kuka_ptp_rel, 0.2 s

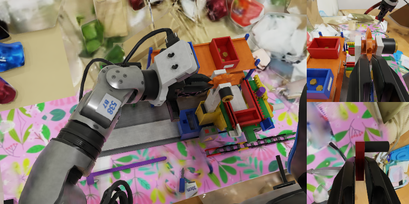R joints 6 -51 -31 6 82 69 -33, 154 -400 74, 25 -26 -93, -59 -80 7, 10. L joints -53 49 -45 0 -47 13 -49, 267 -28 199, -4 -96 -28, -100 4 -1, 6. Camera 20 194 715, 40 -21 -89, -28 -95 10

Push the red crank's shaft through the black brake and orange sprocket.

R: PTP_REL {A1 5.10, A2 -1.09, A3 -0.40, A4 -5.71, A5 -2.83, A6 -1.87, A7 5.78}
R: GRIP(0.0)
L: GRIP(0.0)
